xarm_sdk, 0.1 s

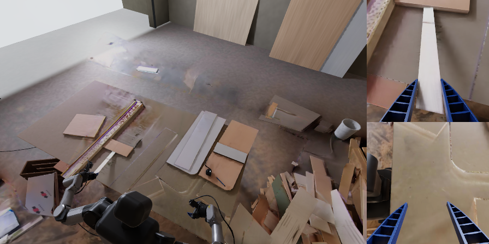R 350 -230 117, 6 64 -77, 100 -9 1, 72. L 242 669 123, 60 16 -78, 26 -97 0, 40. Camera -96 -379 1641, 61 30 -74, 44 -90 0
right.set_servo_cartesian([349.8, -230.5, 117.1, 179.5, -40.1, 85.3])
right.set_gripper_position(595)
left.set_servo_cartesian([242.3, 668.8, 122.8, 179.9, -38.3, 14.9])
left.set_gripper_position(335)

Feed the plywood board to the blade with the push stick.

right.set_servo_cartesian([349.8, -230.4, 117.0, 179.5, -40.0, 85.3])
right.set_gripper_position(593)
left.set_servo_cartesian([246.0, 668.9, 123.6, 179.9, -38.3, 14.9])
left.set_gripper_position(0)
